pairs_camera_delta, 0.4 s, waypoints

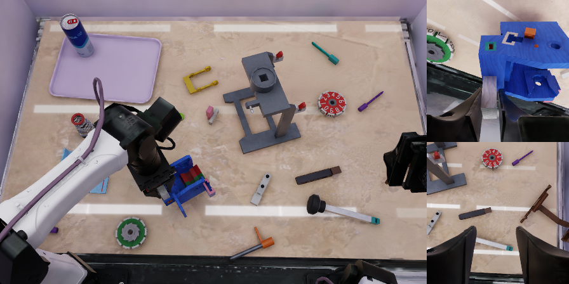R 344 24 652, -2 -55 84, 100 -4 -1, 50. L -114 103 798, 2 38 93, 86 -48 18, 16. Camera 907, -2 -37 -93

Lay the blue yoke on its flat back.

R: position x=+0 y=+0 z=+0 rotation rx=+0.0 ry=+0.0 rz=+0.0 grip=-1 | L: position x=+2 y=+0 z=-1 rotation rx=+0.2 ry=+1.0 rz=+2.2 grip=-16
